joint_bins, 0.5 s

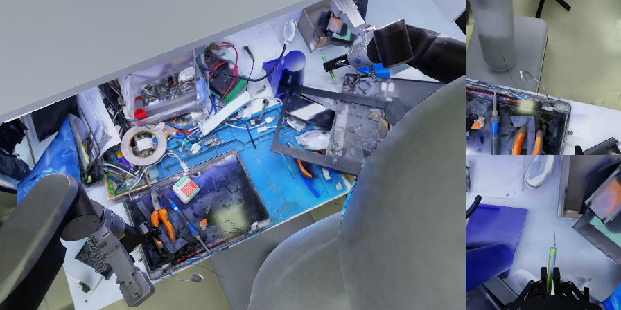R joints 34 69 -47 -106 111 44 -48, 453 -333 75, 45 0 -89, -1 -100 0, 9. L joints -110 79 131 -118 3 -39 -77, 209 313 98, -31 -7 -95, -24 97 1, 67. Camera 129 123 819, 26 -12 -96, -43 -90 0

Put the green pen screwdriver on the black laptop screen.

144 183 127 54 181 138 130 0 128 128 128 128 128 128 128 251
